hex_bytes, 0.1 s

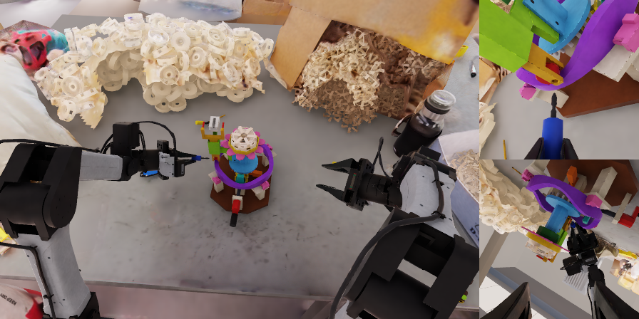R 196 568 382, -74 41 53, -32 48 -82, 45. L -137 673 516, 88 35 32, -3 72 -69, 13. Camera 761, 0 80 61, 100 0 0

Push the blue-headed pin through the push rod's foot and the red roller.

8008008008008008008AF800800800800800800FFF
